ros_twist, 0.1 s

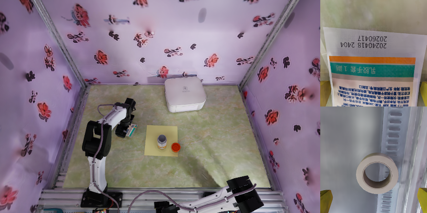R -92 14 78, -5 17 -98, 100 7 -3, 92. L 399 235 12, 5 18 -98, 96 -28 0, 93. Camera -83 17 985, 55 0 -83, 0 -100 0

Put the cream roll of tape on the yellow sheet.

right_twist: {linear: {x: 0.000, y: 0.000, z: 0.000}, angular: {x: 0.00, y: 0.00, z: 0.00}}
right_gripper: {position: 0.093}
left_twist: {linear: {x: 0.000, y: 0.000, z: 0.000}, angular: {x: 0.00, y: 0.00, z: 0.00}}
left_gripper: {position: 0.088}
